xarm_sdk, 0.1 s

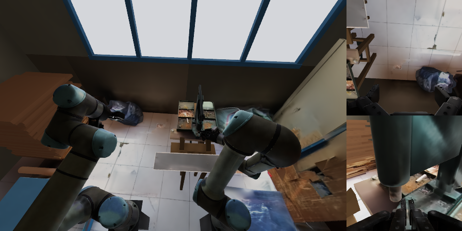R 534 -188 726, 62 67 -42, 73 -68 0, 6. L 380 331 1048, 47 -1 -88, 2 100 -1, 87. Camera -73 4 1574, 68 2 -74, 2 -100 0
right.set_servo_cartesian([534.2, -188.4, 725.9, 179.8, -65.2, 47.3])
right.set_gripper_position(61)
left.set_servo_cartesian([379.8, 331.0, 1048.0, -179.6, 28.1, 179.3])
left.set_gripper_position(845)

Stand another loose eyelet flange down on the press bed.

right.set_servo_cartesian([549.1, -192.1, 724.1, 180.4, -66.8, 49.6])
right.set_gripper_position(1)
